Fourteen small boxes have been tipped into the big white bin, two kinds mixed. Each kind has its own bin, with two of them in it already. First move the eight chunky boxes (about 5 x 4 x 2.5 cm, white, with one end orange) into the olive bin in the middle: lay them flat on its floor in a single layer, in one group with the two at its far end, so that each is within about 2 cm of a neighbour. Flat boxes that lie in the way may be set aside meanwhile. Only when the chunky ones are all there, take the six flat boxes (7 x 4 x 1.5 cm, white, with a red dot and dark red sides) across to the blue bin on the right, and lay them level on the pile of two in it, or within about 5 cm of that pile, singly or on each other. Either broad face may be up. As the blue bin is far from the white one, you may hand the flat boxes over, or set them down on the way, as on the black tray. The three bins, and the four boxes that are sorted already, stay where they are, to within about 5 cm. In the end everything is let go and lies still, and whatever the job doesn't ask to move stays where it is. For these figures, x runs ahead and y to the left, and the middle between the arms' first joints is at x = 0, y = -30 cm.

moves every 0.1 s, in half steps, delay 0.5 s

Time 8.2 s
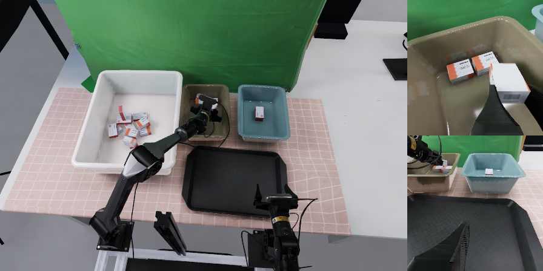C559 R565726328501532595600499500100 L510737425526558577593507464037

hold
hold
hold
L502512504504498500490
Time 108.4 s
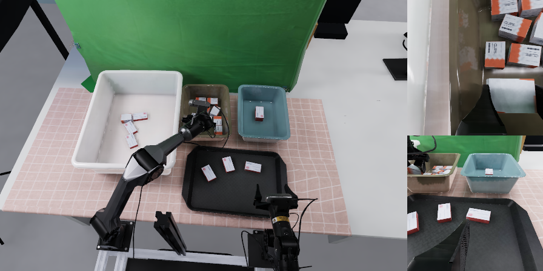C559 R565726328501532595600499500100 L494738406486584552598519495052

L502494498
L502494498
L502496498
hold
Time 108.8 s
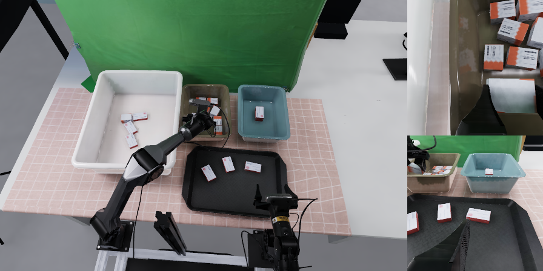C559 R565726328501532595600499500100 L494737407487583554598518495052

hold
hold
hold
hold
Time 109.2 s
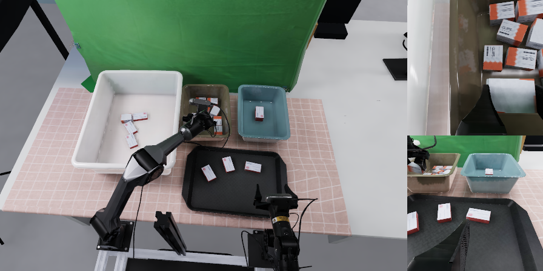C559 R565726328501532595600499500100 L495736407487583554598518495052

L500518502494496496490
L502536504488492495490
L501562510484488497490
L499586512482488501490
L493588512486490503490
L493580512490494503490
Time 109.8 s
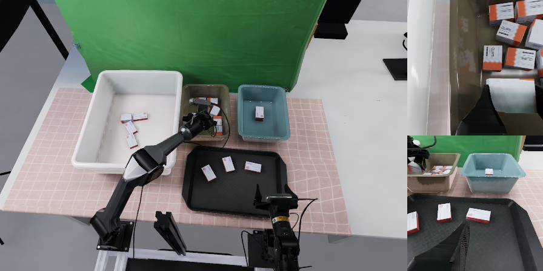C559 R565726328501532595600499500100 L495736407488583554598518495052

L495558510
L499544512
L501530510
L500522506
